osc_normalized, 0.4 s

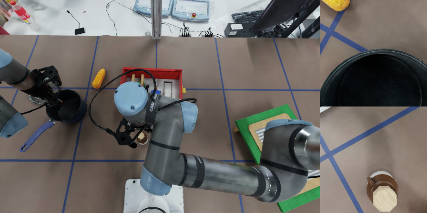R 332 42 168, 1 0 -100, 49 87 0, 48. L 467 450 138, 0 0 -100, -87 -49 0, 20. Camera 188 -20 788, 36 -1 -93, 0 -100 1

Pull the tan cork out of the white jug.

[-0.080, 0.045, -0.078, 0.000, 0.000, 0.000, -0.12, 0.000, 0.000, 0.000, 0.000, 0.000, 0.000, 0.99]
